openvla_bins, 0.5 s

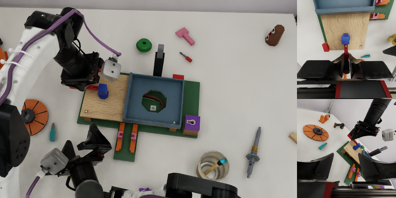R -178 96 792, -40 -83 38, 77 -53 -35, 89. L -180 -40 855, 34 45 82, -13 89 -44, 18. Camera 863, 4 -44 -90

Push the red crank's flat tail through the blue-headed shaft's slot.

128 128 128 128 128 128 255 135 127 128 127 129 136 0
